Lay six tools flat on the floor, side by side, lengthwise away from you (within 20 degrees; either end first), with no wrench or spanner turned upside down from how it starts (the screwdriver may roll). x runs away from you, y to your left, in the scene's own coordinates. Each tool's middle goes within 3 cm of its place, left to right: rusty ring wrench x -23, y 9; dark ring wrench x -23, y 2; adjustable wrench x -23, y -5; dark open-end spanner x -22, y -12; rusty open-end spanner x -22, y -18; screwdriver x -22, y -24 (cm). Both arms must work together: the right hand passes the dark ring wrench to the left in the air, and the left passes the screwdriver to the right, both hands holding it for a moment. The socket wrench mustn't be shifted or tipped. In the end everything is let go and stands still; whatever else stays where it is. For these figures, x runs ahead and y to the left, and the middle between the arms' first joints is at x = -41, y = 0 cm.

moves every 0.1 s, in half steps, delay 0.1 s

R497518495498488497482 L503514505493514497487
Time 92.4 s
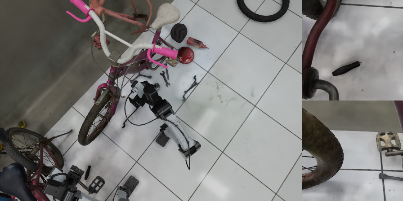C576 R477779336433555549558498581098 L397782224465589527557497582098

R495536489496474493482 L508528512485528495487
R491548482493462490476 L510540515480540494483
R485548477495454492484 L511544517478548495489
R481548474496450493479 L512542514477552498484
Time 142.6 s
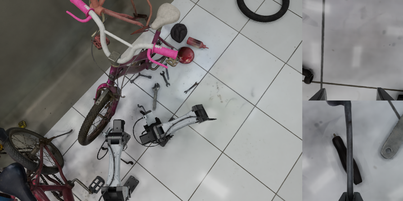C576 R497828302471576558587495549005 L460818268501600498551501586040

R445464438512480537495
R449466433511480538495
R449468429507480536495
R446472425500480533495
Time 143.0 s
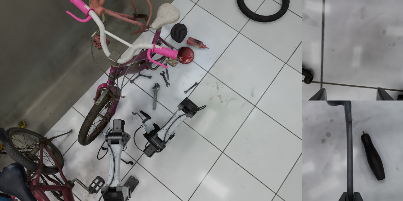C576 R493827293458569558577494563005 L460818268501600498551501586040

R445474423496480531495
R445476419496476527495
R444478417497476521495
R443478416497476517495
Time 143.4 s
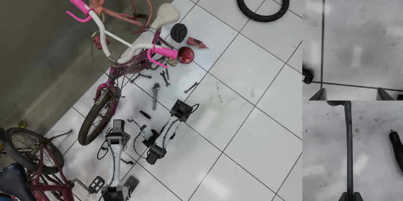C576 R489828285449566555571497570005 L460818268501600498551501586040

R444478417496474512495
R445480419499472510495
R456476440501478509495
R458476444503480508495
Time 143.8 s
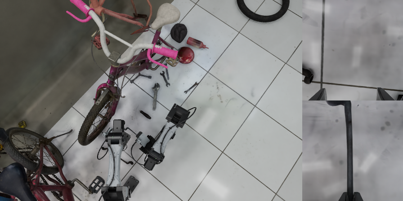C576 R483830274443567548564500577005 L460818268501600498551501586040

R457476442498482508495
R455478439497482507495
R461480447499486506495
R464480452499488506495
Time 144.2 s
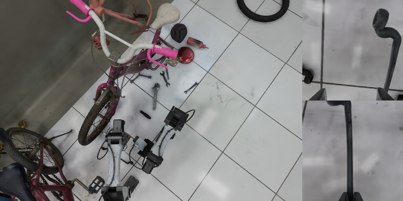C576 R479830267441568544557497582005 L460818268501600498551501586040

R467480457497490507495
R469480460495492508495
R469480463495492508495
R469480463494494509495
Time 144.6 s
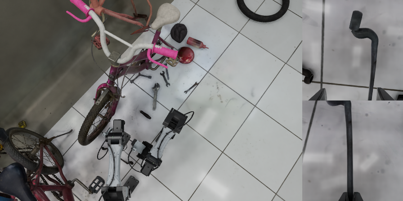C576 R478831264441569542553494585005 L460818268501600498551501586040

R469478463494494509495
R471478466494496509495
R473478473494498509495
R475478476495500510495
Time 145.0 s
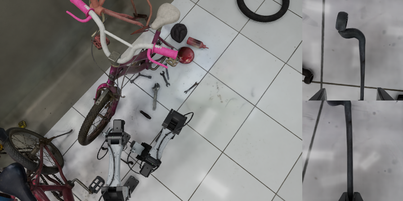C576 R477831262441570540550493586005 L460818268501600498551501586040

R475476476493500512495
R475476476493500512495
R476476478493500512495
R482480483495500510495
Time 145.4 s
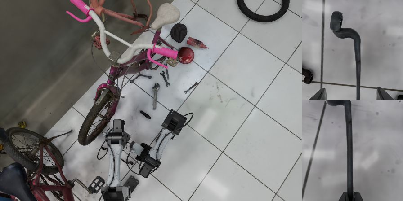C576 R475830260440570539550495586005 L460818268501600498551501586040

R488486493498500508495
R491490497500500507495
R493492500
R496496501
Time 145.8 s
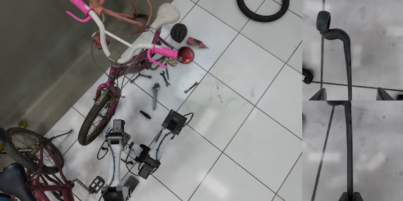C576 R474829259438569538550498586005 L460818268501600498551501586040

hold
hold
hold
hold
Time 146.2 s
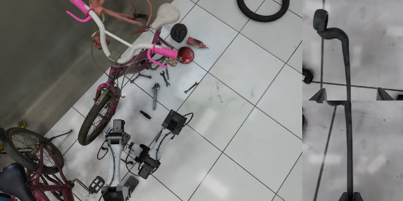C576 R473828259437568538550498586005 L460818268501600498551501586040

L499510498
L498520497
L497526492
L499526491
L497522492
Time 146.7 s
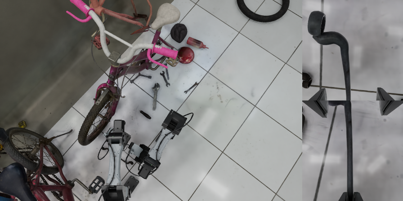C576 R473828259437568538550499586005 L460822267501600497551502586040

L498520494
L498516494
L497512495
L498508497503498501500
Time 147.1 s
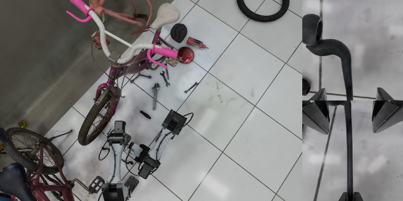C576 R473828259437568538550499586005 L460827267501600496551503586040

L498508497
L498508497
L498508497
L497504499
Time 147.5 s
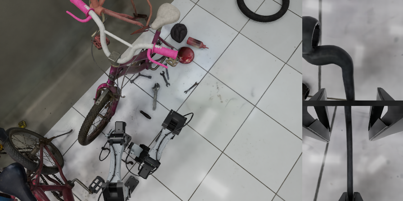C576 R473828259437568538550499586005 L460830266501600496551503586040

hold
L497494499
L497492499
L497492499
L497492499
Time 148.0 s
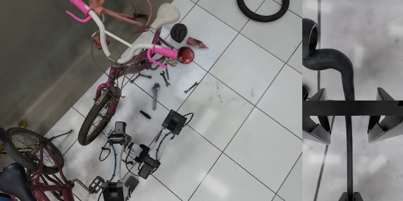C576 R473828259437568538550499586005 L460831266501600497551502586040

L497494499
L497498499501498502460
L500500500500498500460
L500500500500498500486
